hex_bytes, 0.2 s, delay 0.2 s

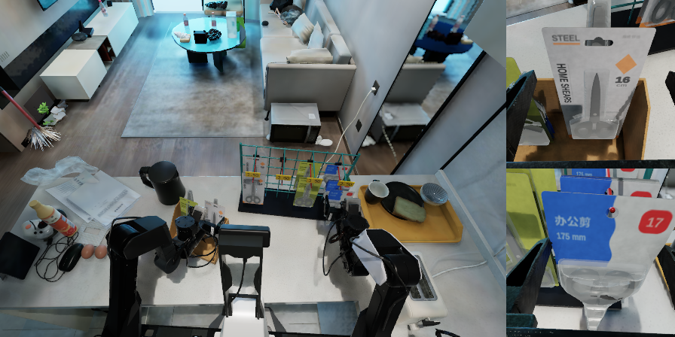R 321 769 460, 11 19 98, 99 0 -11, 83. L -150 858 447, 33 40 86, 93 0 -36, 100. Camera 1051, 1 79 62, 100 -1 0

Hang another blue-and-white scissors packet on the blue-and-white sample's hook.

7F67FD8018057F77F093E8017FC803800800800000
